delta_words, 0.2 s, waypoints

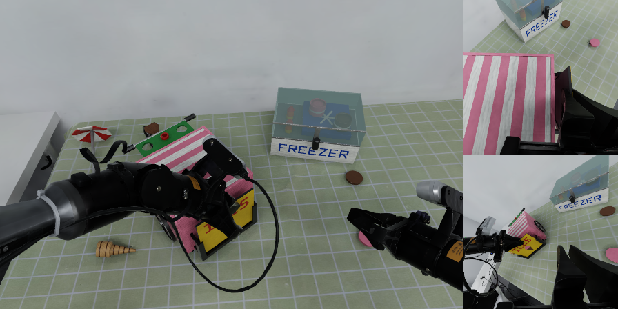R 188 444 245, -56 41 72, 73 65 21, 16. L -22 470 288, 46 82 35, 60 0 -80, 5. Camera 606, -3 75 66, 100 5 0

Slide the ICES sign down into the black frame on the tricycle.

R right 0 open 1 L left 2 down 6 near 2 tipleft 1 close 5
